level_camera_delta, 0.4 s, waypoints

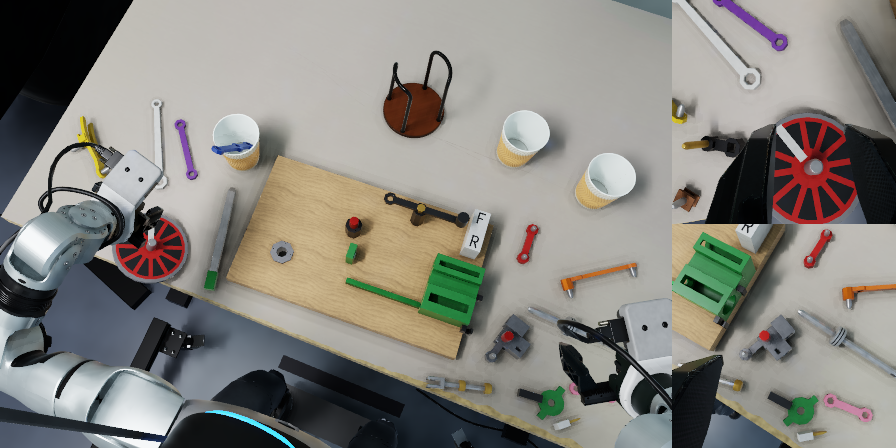R 299 711 105, -11 79 60, 99 1 16, 82. L -257 794 306, 19 83 53, 81 18 -56, 33. Camera 944, 0 94 33, 100 0 0

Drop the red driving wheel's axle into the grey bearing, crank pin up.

R500500500500500500500 L484582451510452519500
